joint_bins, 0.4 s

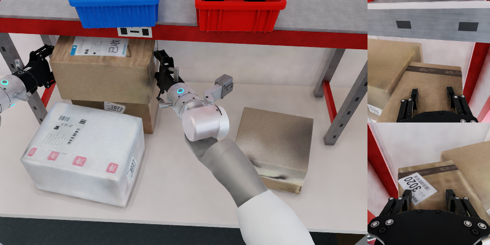R joints 57 -5 -39 -50 125 -7 -22, 724 99 288, 85 47 -24, -28 1 -96, 50. L joints -43 27 2 -62 -125 23 35, 719 352 288, 92 -27 -28, 29 0 96, 50. Camera 107 -17 868, 61 5 -79, 9 -100 0

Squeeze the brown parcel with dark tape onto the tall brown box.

142 115 124 168 133 136 148 176 116 127 133 156 135 137 110 176
